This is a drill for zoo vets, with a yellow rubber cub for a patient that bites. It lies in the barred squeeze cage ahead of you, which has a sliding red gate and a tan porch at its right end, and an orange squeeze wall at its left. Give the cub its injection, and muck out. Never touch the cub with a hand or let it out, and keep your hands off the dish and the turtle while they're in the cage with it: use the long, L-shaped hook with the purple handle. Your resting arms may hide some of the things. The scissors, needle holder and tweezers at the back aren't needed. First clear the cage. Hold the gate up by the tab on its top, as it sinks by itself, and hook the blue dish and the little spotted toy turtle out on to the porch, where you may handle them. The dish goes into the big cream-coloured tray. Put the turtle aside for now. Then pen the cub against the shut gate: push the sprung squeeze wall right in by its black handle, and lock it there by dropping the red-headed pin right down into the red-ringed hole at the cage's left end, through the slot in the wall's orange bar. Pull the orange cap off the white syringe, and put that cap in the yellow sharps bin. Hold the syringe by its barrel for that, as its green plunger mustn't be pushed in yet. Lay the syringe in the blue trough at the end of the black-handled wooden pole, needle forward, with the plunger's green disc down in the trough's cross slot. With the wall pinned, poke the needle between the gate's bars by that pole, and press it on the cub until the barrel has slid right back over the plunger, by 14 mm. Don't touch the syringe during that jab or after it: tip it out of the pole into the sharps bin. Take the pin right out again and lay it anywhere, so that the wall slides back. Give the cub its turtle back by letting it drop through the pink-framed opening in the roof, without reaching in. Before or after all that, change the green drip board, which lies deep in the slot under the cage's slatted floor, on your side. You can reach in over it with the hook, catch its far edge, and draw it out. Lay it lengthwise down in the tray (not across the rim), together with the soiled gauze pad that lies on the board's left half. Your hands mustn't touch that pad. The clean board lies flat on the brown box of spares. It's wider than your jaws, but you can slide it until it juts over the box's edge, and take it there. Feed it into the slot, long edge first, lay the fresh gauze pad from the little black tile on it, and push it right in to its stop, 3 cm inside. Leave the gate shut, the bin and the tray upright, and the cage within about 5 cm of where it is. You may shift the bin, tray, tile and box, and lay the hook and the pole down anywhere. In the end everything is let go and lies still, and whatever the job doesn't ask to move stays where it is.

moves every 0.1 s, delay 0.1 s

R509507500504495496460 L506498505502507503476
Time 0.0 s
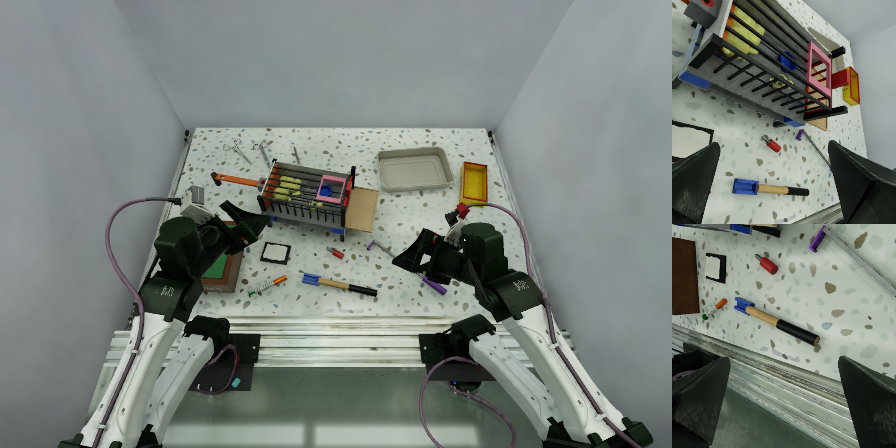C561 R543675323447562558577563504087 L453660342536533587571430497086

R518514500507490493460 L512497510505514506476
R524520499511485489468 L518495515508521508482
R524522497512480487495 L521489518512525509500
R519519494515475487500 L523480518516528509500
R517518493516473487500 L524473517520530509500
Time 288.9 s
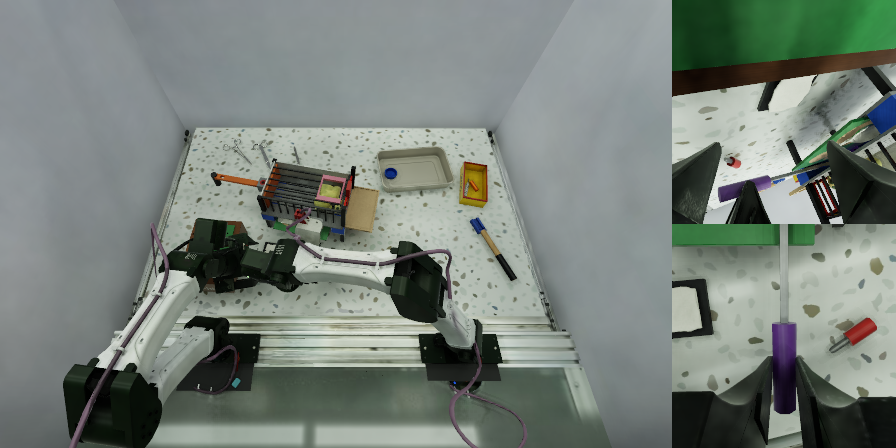C561 R483695331518575564597497475018 L448697333517591539482464592084

R502497499
R502498499
R501497499
R501496500
R500495500
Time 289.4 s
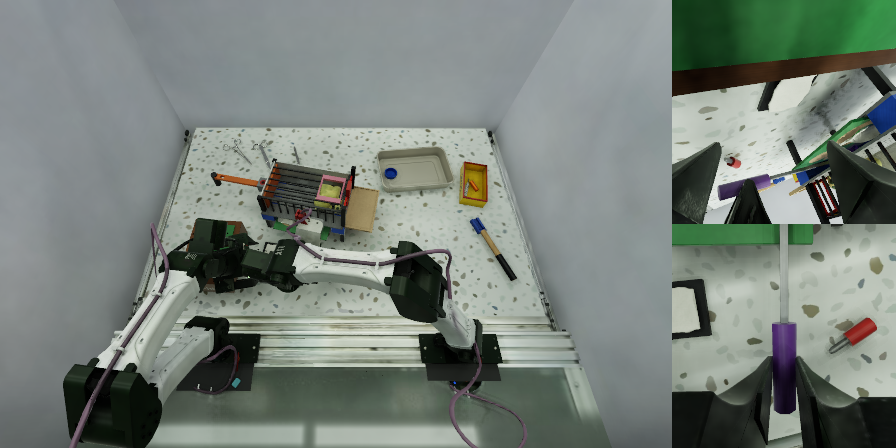C561 R484696331519575564597497475018 L448697333517591539482464592084

R500496500
R500498500
hold
hold
hold
R498500495500498499490 L489490502497500505472
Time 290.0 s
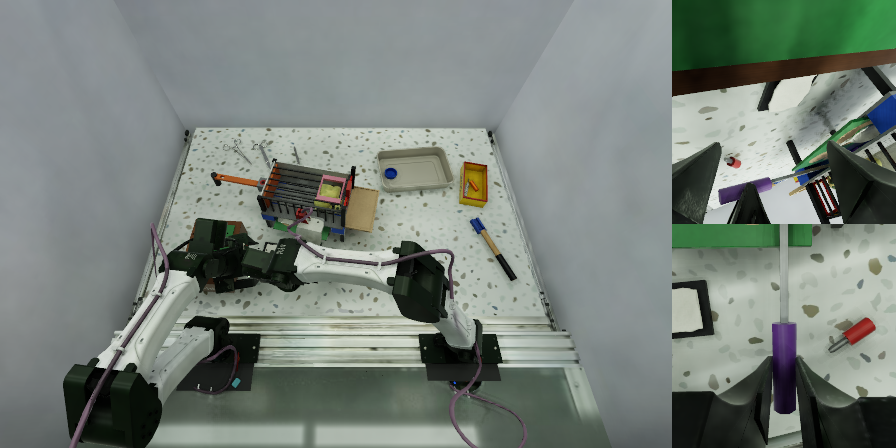C561 R484695331518575564597498475018 L448697333517591539482464592084

R495501489500496499490 L478480504494501510472
R494500488500496499490 L474475504494502512479
R494501485500496499490 L467474504492504515500
R493501482500495499490 L462481496489506516500
R493501483500495499490 L464484493488506515500
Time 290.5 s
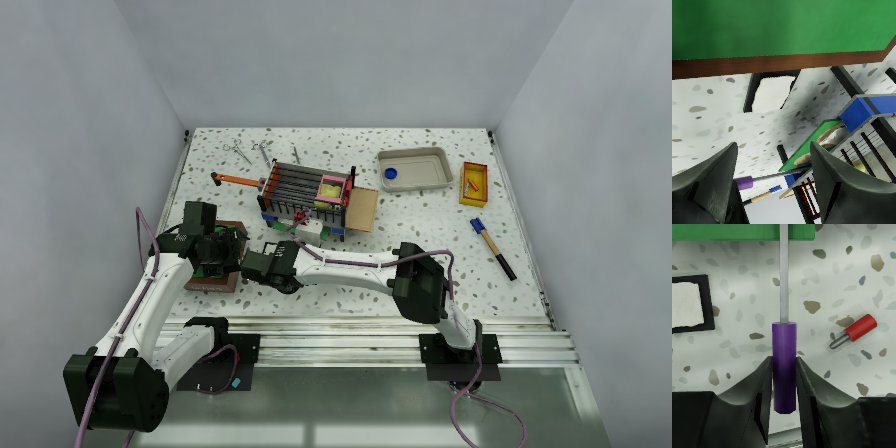C561 R483695329517575564597498477018 L441689337509593534483467593057

R495501481500496499490 L460487495488506517500
R497501480 L459490494487507517500
R498501482 L461493494488506516500
R498501479500498499490 L456495496488506517500
R500501478 L455496496488507518500
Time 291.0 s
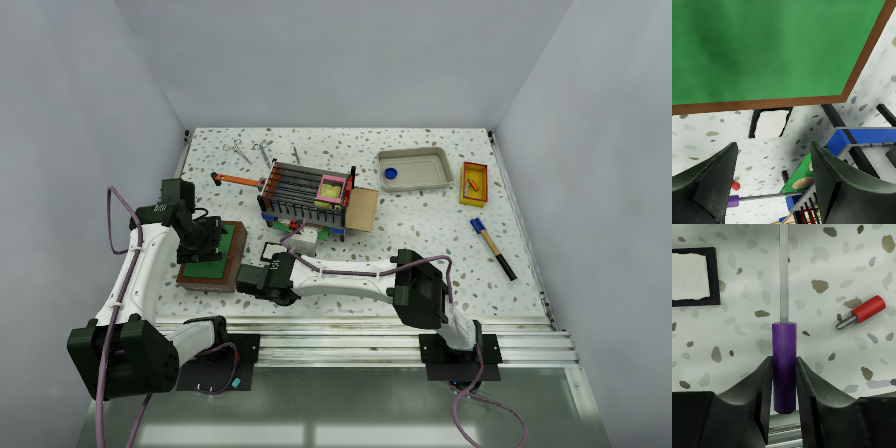C561 R480694324514575565598499481018 L427685339495597523490477597057

R501501480 L458496497489507516500
R501501478500498498490 L456498499488507517500
R501501477500497498490 L454501499488507517500
R502501479500498498490 L457502499489507516500
R502501477500497497490 L454506500489506517500
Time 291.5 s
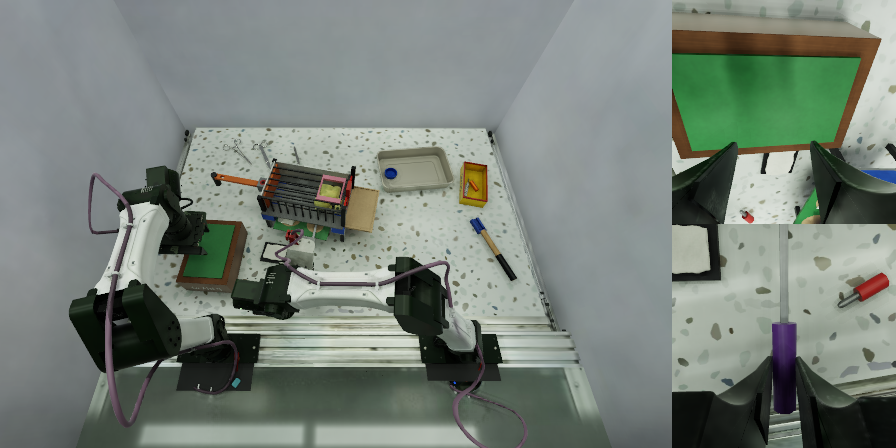C561 R479695317512575566599500483018 L412686340480597511497488599057

R503501477500497497490 L453508503489507518500
R503501478500497497490 L454507507491506517500
R502497474500496498490 L465503507494505514500
R501494471500495499490 L477497505497504510500
R501485467500494502490 L486492503500503508500
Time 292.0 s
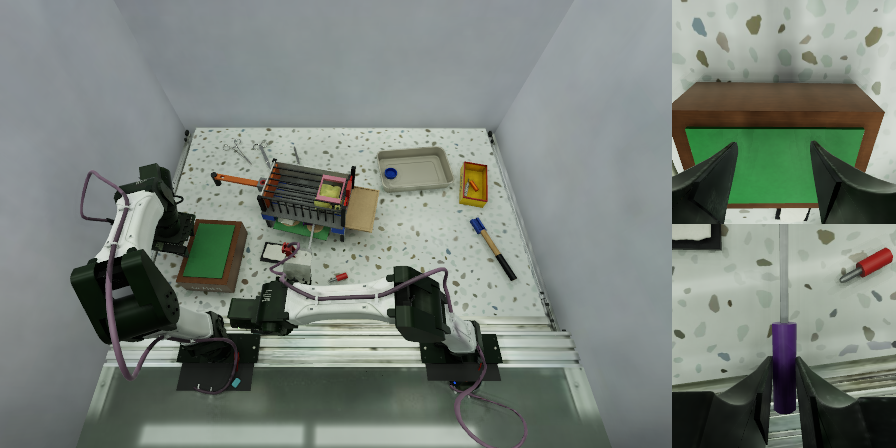C561 R478694309509574566599499487018 L400691341468595500503501600057

R501476465500493504490 L490492502500502506500
R514479465500495505490 L492493501500501505500
R526487466500499504490 L493493501500501505500
R537498466 L494493501500501504500
R526503475500502501490 L496495500
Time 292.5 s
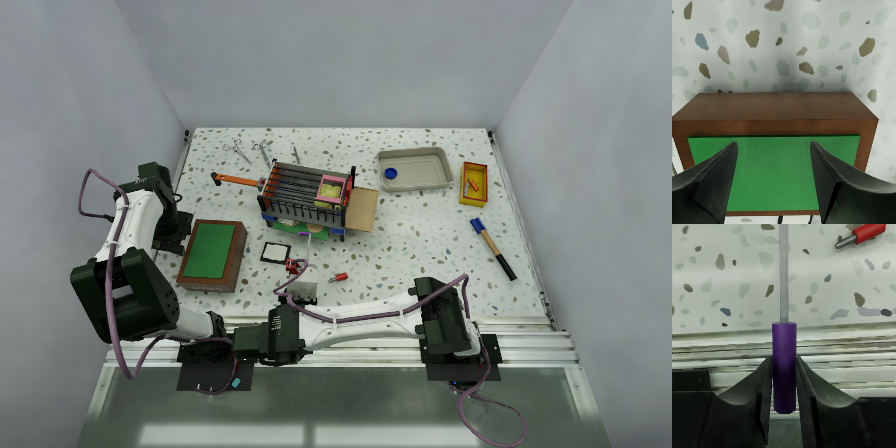C561 R481687297500575567600506494018 L397690341464593501505501600057

R529511482499504500490 L498497500
R535516489498507499490
R543520491496508499490
R529514490496506500490
R526515495494507501490
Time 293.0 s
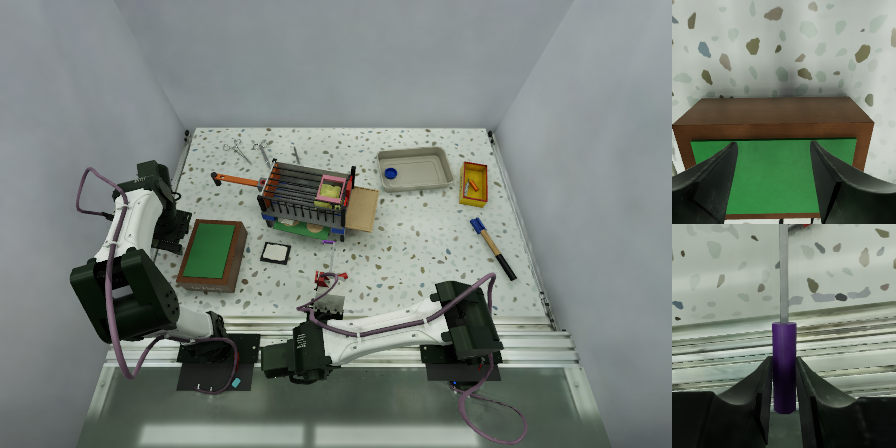C561 R497691293504574567599505488018 L396689342462593501505501600057

R525518503494508500490
R535524510493509498490
R528519508494507498490
R525516514494507499490
R523515517495506499490
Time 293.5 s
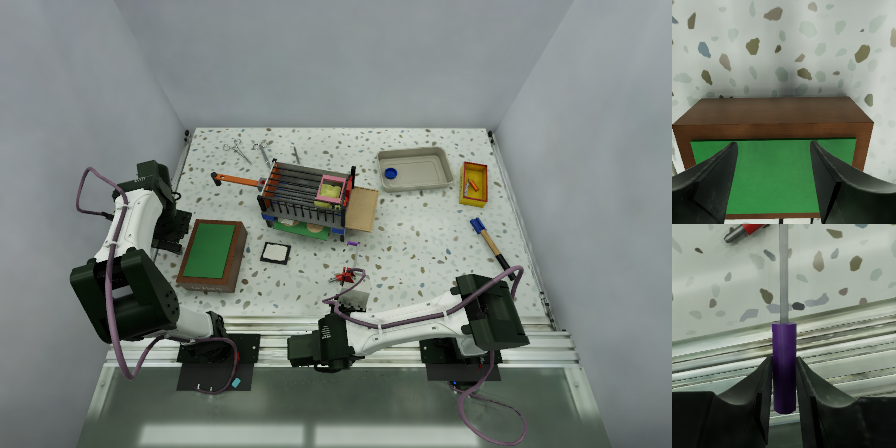C561 R507695296509577564598504480018 L396689342462593501505501600057

R530518523495507498490
R524515517496505497490
R523513517497503497490
R522512518497501496490
R530513524498502495490
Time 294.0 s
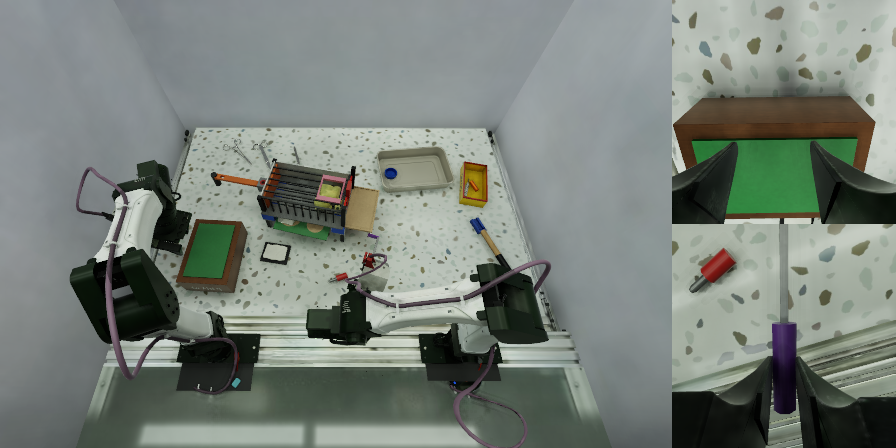C561 R517699305515578561595505470018 L396689342462593501505501600057

R524510520498502496490
R520513517499500496490
R516515513500499496490
R517518514500499495490
R516516515500500495490
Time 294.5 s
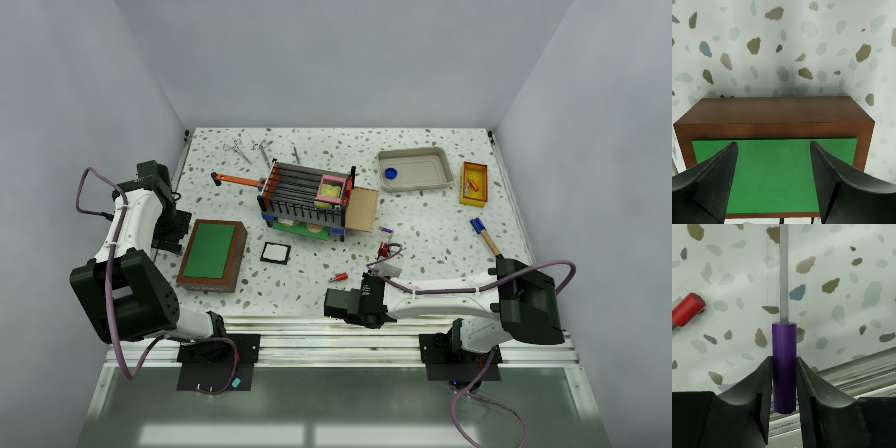C561 R526702312519578559594503466018 L396689342462593501505501600057

R510511511501499497490
R504511507501498497490
R501512504501497497490
R501514503501497497490
R502515503501498496490
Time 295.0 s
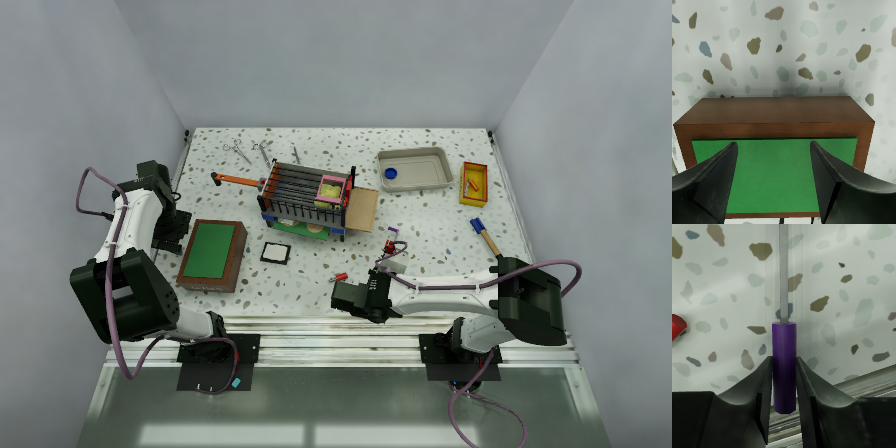C561 R529706315520578559593503464018 L396689342462593501505501600057

R503516502501498495490
R502515503501498495490
R503517502500498495490
R504515502500499494490
R504512502500499494490
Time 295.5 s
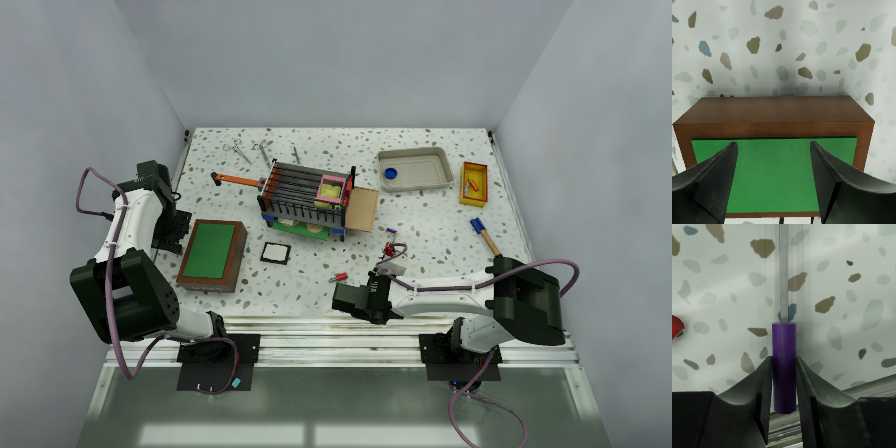C561 R529709315518578560594505465018 L396689342462593501505501600057

R504510502500499494490
R504509502500499494490
R505509501500499494490
R505509501500499494490
R505507501500499494490
